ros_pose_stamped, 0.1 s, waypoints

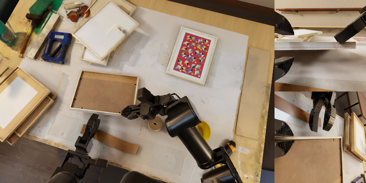R 326 161 78, -27 76 -60, 96 16 -23, 7. L 268 284 64, 98 -2 -22, -22 -3 -97, 49. Camera 167 52 1007, 29 9 -95, 29 -96 0
right_pose: {position: {x: 0.3262, y: 0.1608, z: 0.0776}, orientation: {x: -0.616, y: -0.647, z: -0.202, w: 0.401}}
right_gripper: {position: 0.0068}
left_pose: {position: {x: 0.2677, y: 0.2840, z: 0.0640}, orientation: {x: -0.556, y: 0.548, z: -0.454, w: 0.429}}
left_gripper: {position: 0.0487}

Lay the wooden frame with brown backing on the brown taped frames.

right_pose: {position: {x: 0.3256, y: 0.1627, z: 0.0776}, orientation: {x: -0.616, y: -0.647, z: -0.201, w: 0.401}}
right_gripper: {position: 0.0000}
left_pose: {position: {x: 0.2993, y: 0.2831, z: 0.0540}, orientation: {x: -0.553, y: 0.546, z: -0.459, w: 0.429}}
left_gripper: {position: 0.0479}
